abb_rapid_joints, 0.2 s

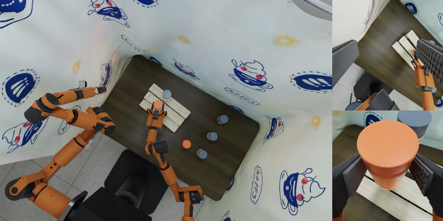R joints 143 -108 -138 -65 4 69 33, 574 131 215, 71 29 -64, 38 -92 0, 50. L joints 2 104 62 102 74 -146 -153, 460 371 533, 31 2 -95, 63 -76 18, 73. Camera 457 7 1520, 9 5 -100, 51 -86 0
T_ROB_R: MoveAbsJ [143.3,-107.6,-137.7,-65.3,3.9,69.5,33.2], vmax, fine, tool0;
T_ROB_R: g_MoveTo 50.0;
T_ROB_L: MoveAbsJ [1.7,104.5,62.2,101.8,74.0,-146.4,-153.4], vmax, fine, tool0;
T_ROB_L: g_MoveTo 72.6;

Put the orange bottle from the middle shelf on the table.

T_ROB_R: MoveAbsJ [143.9,-107.5,-138.3,-65.5,4.4,69.9,33.9], vmax, fine, tool0;
T_ROB_R: g_MoveTo 38.2;
